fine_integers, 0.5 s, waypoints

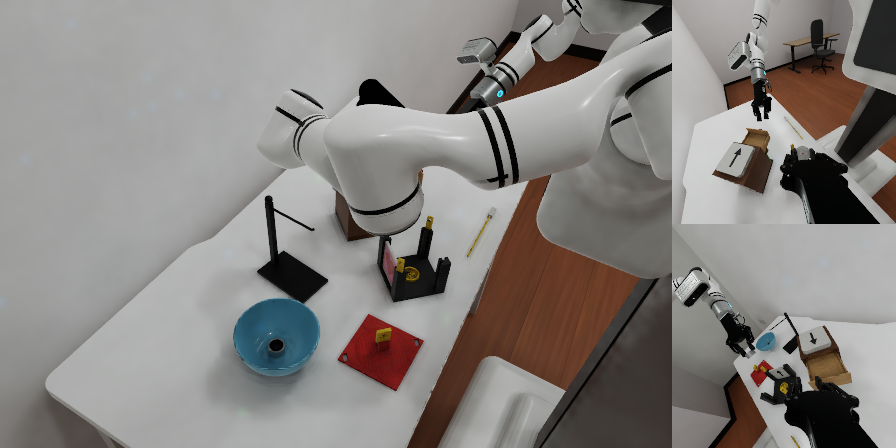R 322 -170 207, 33 76 -56, 65 -61 -45, 31. L 290 24 247, -24 -70 -68, -88 45 -15, 29. Camera 53 686 799, 37 -63 -68, -85 -52 1
32189,-17018,20651,-21778,-6600,-7822,3134,28974,2394,24661,11981,-21125,7030,2945

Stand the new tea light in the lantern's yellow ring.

33129,-20833,15714,-24292,-10478,-10156,3016,27337,735,17783,11751,-27251,1638,1886
